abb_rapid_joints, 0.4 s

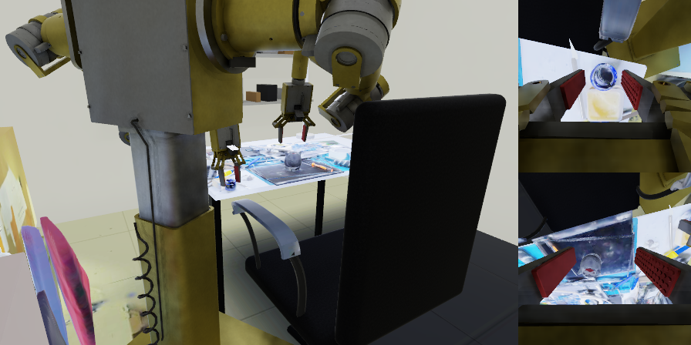R joints -38 100 -149 85 37 -106 27, 498 -83 148, 16 14 -98, -69 72 -1, 78. L joints -119 -100 160 -102 -32 110 28, 318 59 30, -6 -15 -99, -93 37 0, 52. Camera -509 -525 384, 83 47 -31, 50 -87 0
T_ROB_R: MoveAbsJ [-38.2,100.3,-149.3,85.4,37.3,-105.9,26.9], vmax, fine, tool0;
T_ROB_R: g_MoveTo 78.4;
T_ROB_L: MoveAbsJ [-118.9,-99.5,159.9,-101.6,-32.2,109.8,27.6], vmax, fine, tool0;
T_ROB_L: g_MoveTo 52.0;

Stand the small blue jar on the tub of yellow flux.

T_ROB_R: g_MoveTo 79.6;
T_ROB_L: MoveAbsJ [-117.6,-100.8,158.9,-101.4,-30.7,110.9,28.5], vmax, fine, tool0;
T_ROB_L: g_MoveTo 36.0;
